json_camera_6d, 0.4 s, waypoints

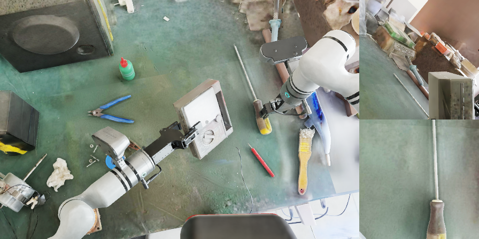R 248 -20 871, -1 28 96, 96 -26 9, 51. L 24 14 802, 72 -55 42, 62 23 -75, 41. Camera 912, 0 -28 -96
{"right": {"position": [0.248, -0.020, 0.871], "rotation": [-0.270, -0.924, 0.270, 0.963, -0.256, 0.086], "gripper": 0.051}, "left": {"position": [0.024, 0.014, 0.802], "rotation": [-0.314, -0.806, -0.502, 0.616, 0.229, -0.754], "gripper": 0.041}}

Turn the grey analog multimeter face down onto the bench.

{"right": {"position": [0.250, -0.015, 0.876], "rotation": [-0.260, -0.925, 0.278, 0.966, -0.249, 0.075], "gripper": 0.051}, "left": {"position": [0.024, 0.019, 0.801], "rotation": [0.158, -0.468, -0.869, 0.677, 0.693, -0.250], "gripper": 0.000}}
